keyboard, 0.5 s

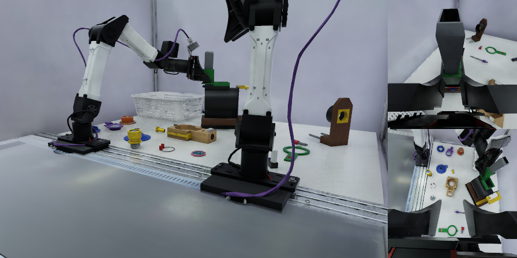R 119 -83 943, -75 48 45, 45 -12 88, 60. L 61 65 1219, 99 11 -7, -7 1 -100, 32. Camera 284, 0 23 97, 100 0 0

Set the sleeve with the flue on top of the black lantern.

L> d1 r1 w1 x32
